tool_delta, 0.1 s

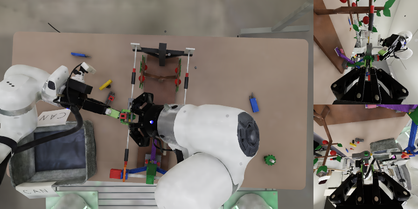R -94 588 -22, -68 73 5, -8 -1 -100, 30. L -139 644 -15, 94 -3 -35, -4 -100 -1, 10. Camera 852, -2 100 2, 100 2 0

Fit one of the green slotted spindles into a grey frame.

R501500491500500500501 L501500503500501499490
